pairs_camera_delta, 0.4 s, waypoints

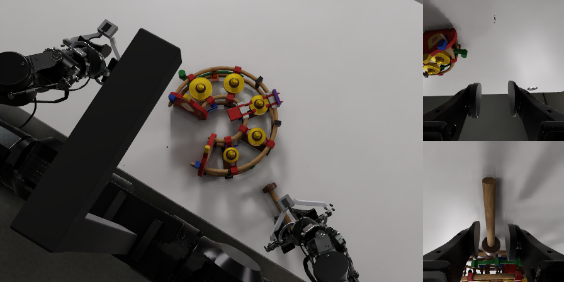R 171 176 1155, -26 -25 93, -87 48 -12, 35. L -202 -177 1052, 33 -29 90, -81 -57 12, 39. Camera 1193, 0 -21 -98

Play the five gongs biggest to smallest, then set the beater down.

R: position x=+13 y=-24 z=-85 rotation rx=+0.9 ry=+1.8 rz=+6.0 grip=+5 | L: position x=+0 y=-1 z=-1 rotation rx=+0.1 ry=+0.1 rz=+0.0 grip=+1
